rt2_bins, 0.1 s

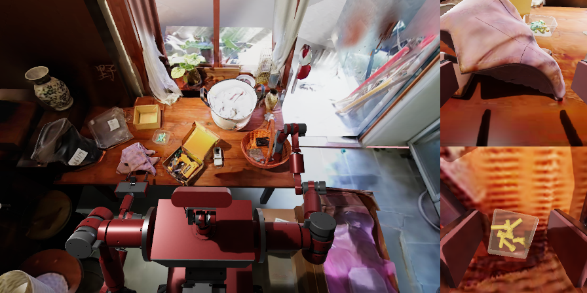R 583 -387 27, 5 4 -100, 98 -21 4, 52. L 392 414 83, 93 -1 -37, 0 -100 3, 92. Camera -160 -45 1350, 51 0 -86, 1 -100 1

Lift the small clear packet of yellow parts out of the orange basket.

0 128 128 127 128 128 128 109 128 128 128 128 128 128 1
